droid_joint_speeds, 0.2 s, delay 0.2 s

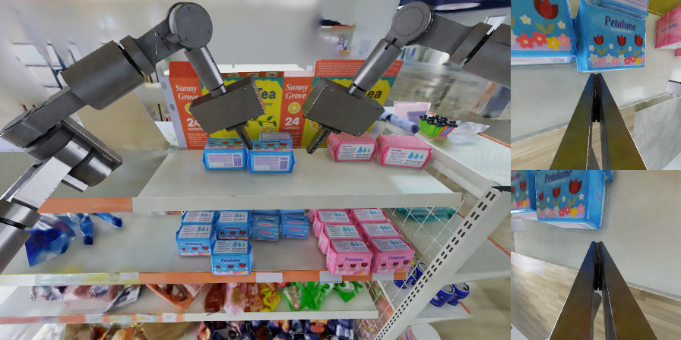R joints 26 73 -1 -62 115 82 44, 572 -156 466, 22 38 -90, 11 -93 -36, 0. L joints -21 98 -21 -51 -93 90 -61, 600 18 465, 23 -38 -90, -8 -93 37, 0. Torso joints 397. Base. Head 0 33. Camera 55 0 733, 84 0 -55, 0 -100 0

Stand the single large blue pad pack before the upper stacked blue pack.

[0.00, 0.00, 0.00, 0.00, 0.00, 0.00, 0.00, 1.00, 0.00, 0.00, 0.00, 0.00, 0.00, 0.00, 0.00, 1.00, 0.000, 0.045, -0.021, 0.00, 0.00, 0.00]
